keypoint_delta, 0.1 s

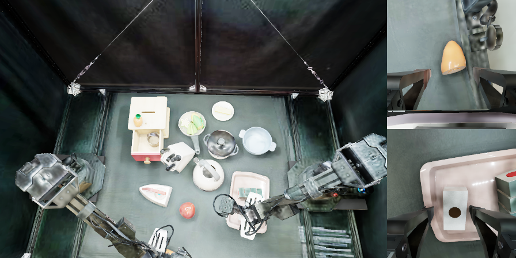R 191 985 68, -2 100 -1, 31 2 95, 53. L -113 980 -48, 26 96 -7, -24 0 -97, 57. Camera 1015, -1 91 40, 100 1 0

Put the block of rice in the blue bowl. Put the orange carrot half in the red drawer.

R504506502505502498507500507 L501503498501500494503500502
